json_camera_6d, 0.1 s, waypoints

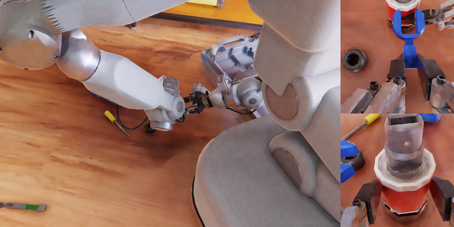R 23 -24 1104, -85 17 50, 23 -73 64, 52. L 13 16 1000, 9 12 99, 99 12 -11, 14. Camera 867, 0 -66 -75
{"right": {"position": [0.023, -0.024, 1.104], "rotation": [-0.469, -0.665, -0.582, 0.234, -0.729, 0.644], "gripper": 0.052}, "left": {"position": [0.013, 0.016, 1.000], "rotation": [0.129, -0.986, 0.108, 0.987, 0.118, -0.107], "gripper": 0.014}}

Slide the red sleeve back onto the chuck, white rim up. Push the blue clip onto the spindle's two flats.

{"right": {"position": [0.027, -0.020, 1.105], "rotation": [-0.488, -0.654, -0.578, 0.220, -0.733, 0.644], "gripper": 0.011}, "left": {"position": [0.014, 0.011, 1.008], "rotation": [0.125, -0.986, 0.112, 0.988, 0.114, -0.100], "gripper": 0.000}}
